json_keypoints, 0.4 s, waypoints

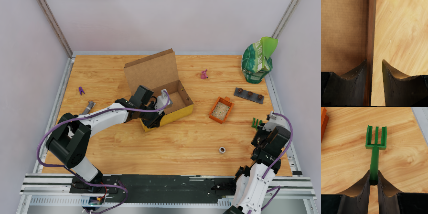R 205 -402 86, 80 -26 -54, -32 -95 -2, 13. L 265 44 67, 19 -60 -77, -89 -45 13, 23. Camera -162 10 956, 50 2 -87, 1 -100 -1
{"right": {"points": [109.2, -370.9, 150.6, 210.3, -386.8, 85.9, 199.7, -417.8, 85.3]}, "left": {"points": [242.2, 116.0, 160.1, 245.5, 34.0, 70.0, 283.7, 53.1, 64.2]}}

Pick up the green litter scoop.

{"right": {"points": [167.9, -339.6, 158.5, 266.2, -364.8, 93.7, 259.3, -383.6, 93.6]}, "left": {"points": [250.8, 109.6, 202.3, 259.4, 23.9, 115.9, 299.1, 42.7, 112.5]}}
